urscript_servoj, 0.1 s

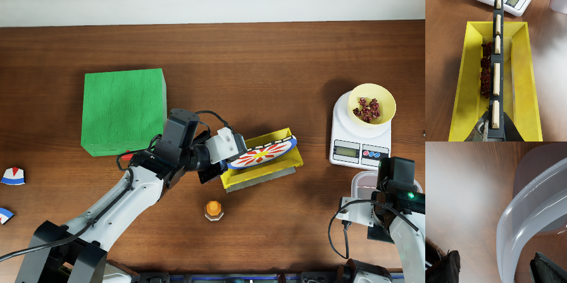R joints -15 61 32 -56 20 -91, 138 -346 71, 0 -35 -94, 97 -23 9, 50. L joints -27 85 45 -9 35 36, 285 1 129, 23 -75 -62, -96 -28 -1, 9. Camera 28 40 906, 35 1 -94, -1 -100 -1
servoj([-0.2623, 1.0632, 0.5596, -0.9854, 0.3480, -1.5894]) # right
rq_move(122) # right
servoj([-0.4646, 1.4876, 0.7930, -0.1564, 0.6099, 0.6246]) # left
rq_move(230) # left

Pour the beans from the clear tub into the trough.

servoj([-0.2484, 1.0102, 0.6853, -1.1221, 0.3479, -1.5745]) # right
rq_move(121) # right
rq_move(255) # left
